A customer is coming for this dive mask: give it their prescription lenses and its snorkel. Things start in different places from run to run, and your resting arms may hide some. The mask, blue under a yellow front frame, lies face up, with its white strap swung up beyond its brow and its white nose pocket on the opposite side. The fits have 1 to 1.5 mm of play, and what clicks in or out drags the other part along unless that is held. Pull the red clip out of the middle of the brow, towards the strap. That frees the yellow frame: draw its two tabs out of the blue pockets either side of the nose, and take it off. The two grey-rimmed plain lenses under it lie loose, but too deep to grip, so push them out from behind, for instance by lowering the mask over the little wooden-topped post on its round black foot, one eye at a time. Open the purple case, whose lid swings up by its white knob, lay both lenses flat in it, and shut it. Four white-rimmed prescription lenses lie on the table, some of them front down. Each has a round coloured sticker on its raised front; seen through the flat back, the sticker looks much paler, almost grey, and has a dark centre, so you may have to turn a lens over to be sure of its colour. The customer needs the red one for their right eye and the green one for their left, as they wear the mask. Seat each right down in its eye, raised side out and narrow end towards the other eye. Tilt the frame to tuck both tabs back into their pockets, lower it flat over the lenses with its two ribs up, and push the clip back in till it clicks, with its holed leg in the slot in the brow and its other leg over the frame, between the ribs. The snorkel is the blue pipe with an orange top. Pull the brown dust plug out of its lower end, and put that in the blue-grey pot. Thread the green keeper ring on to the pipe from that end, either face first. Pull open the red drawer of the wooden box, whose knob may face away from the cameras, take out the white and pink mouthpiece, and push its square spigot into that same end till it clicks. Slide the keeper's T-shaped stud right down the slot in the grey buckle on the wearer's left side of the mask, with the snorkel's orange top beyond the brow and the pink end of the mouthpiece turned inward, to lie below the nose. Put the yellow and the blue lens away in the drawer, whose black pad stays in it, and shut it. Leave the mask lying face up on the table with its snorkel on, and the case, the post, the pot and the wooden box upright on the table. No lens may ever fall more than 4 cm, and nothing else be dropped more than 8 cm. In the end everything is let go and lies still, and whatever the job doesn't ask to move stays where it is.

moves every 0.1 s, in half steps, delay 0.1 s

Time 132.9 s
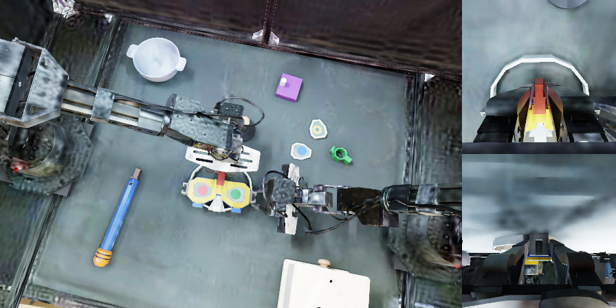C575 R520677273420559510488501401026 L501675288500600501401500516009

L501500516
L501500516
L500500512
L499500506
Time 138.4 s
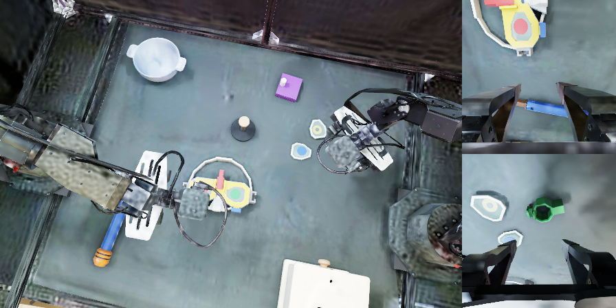C575 R570669298471594480560501420060 L469656271508599508524491597043

R551502535419470566500 L425520468513608506500
R535508522426478581500 L429524467516608507500
R522510508433484588500 L429528469518608509500
R501516494458492559500 L429534471518608511500
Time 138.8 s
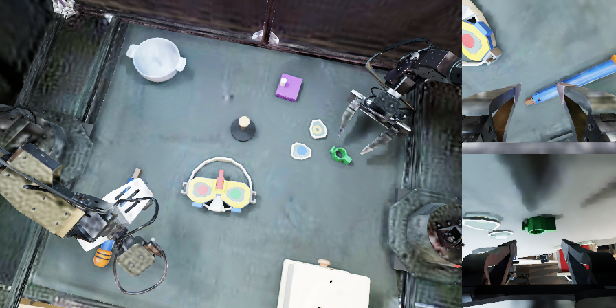C575 R580671304445550433576497435060 L455660264511599510586485549043

R484516483479496528500 L432540474521608512500
R483508483494498509500 L439548477521600516500
R487500486497496505500 L446554482524592518500
R494494489 L464554491519560515500
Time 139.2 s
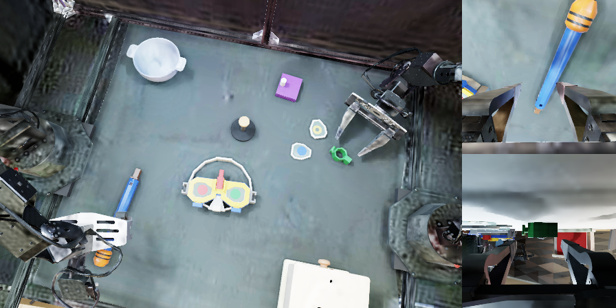C575 R578673304440539430576500435060 L446665258512598514599490492043

R496494489 L480552500514532510500
R496494489 L491536506507510505500
R496494489 L493520507505504503500
R496494491 L493512507
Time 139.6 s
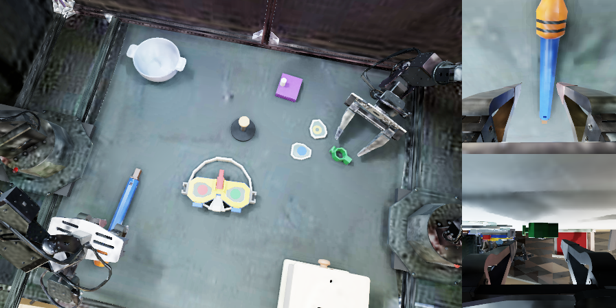C575 R578673303440539430576501435060 L443672257511598518596495471043

R497496494 L493510507
R499498496 L493508507
L493508505
L495506505
